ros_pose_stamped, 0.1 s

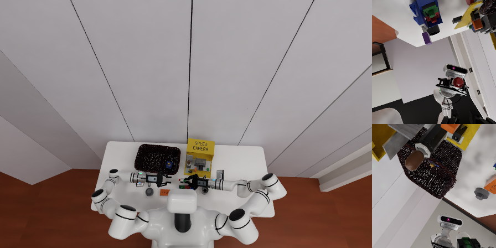R 257 -11 207, 16 94 -29, -82 -4 -57, 12. L 248 90 238, -2 -100 -1, 94 -2 34, 23. Camera -96 -8 1435, 52 1 -85, 4 -100 1
right_pose: {position: {x: 0.2574, y: -0.0110, z: 0.2070}, orientation: {x: -0.685, y: 0.420, z: 0.222, w: 0.553}}
right_gripper: {position: 0.0123}
left_pose: {position: {x: 0.2483, y: 0.0898, z: 0.2383}, orientation: {x: 0.584, y: 0.402, z: -0.411, w: 0.573}}
left_gripper: {position: 0.0225}

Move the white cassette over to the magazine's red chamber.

right_pose: {position: {x: 0.2528, y: -0.0084, z: 0.2199}, orientation: {x: -0.622, y: 0.418, z: 0.325, w: 0.577}}
right_gripper: {position: 0.0000}
left_pose: {position: {x: 0.2485, y: 0.0900, z: 0.2384}, orientation: {x: 0.584, y: 0.402, z: -0.411, w: 0.573}}
left_gripper: {position: 0.0228}
